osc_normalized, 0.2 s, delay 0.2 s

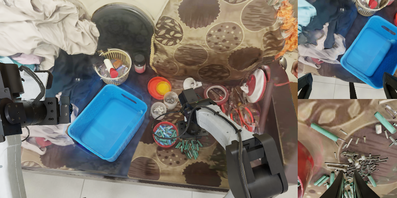R 282 -145 28, -2 0 -100, 9 -100 0, 15. L 273 279 316, 48 1 -88, 2 -100 0, 98. Camera 27 3 858, 45 1 -89, 0 -100 -2

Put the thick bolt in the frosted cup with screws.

[-0.005, -0.004, -0.001, 0.000, 0.000, 0.000, 0.69, 0.000, 0.000, 0.000, 0.000, 0.000, 0.000, -1.00]
